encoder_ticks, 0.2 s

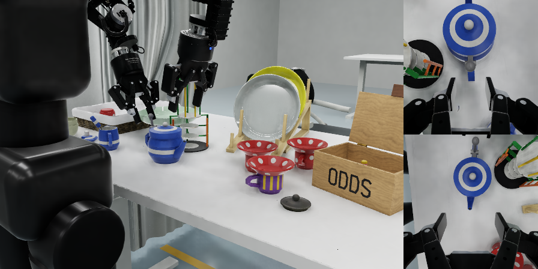R joints 96 -13 -36 89 78 -24 -15, 305 -59 139, 0 26 -97, 100 0 0, 75. L joints -75 26 21 -76 -50 5 27, 316 92 92, -4 -48 -88, -99 12 -2, 42. Camera -315 -654 304, 73 64 -26, 66 -75 0
3136,1904,1641,3055,2940,1779,1879,75,1197,2344,2285,1182,1479,2108,2358,42

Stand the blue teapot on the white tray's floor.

3136,1904,1641,3055,2940,1779,1879,76,1232,2339,2283,1221,1472,2081,2360,42
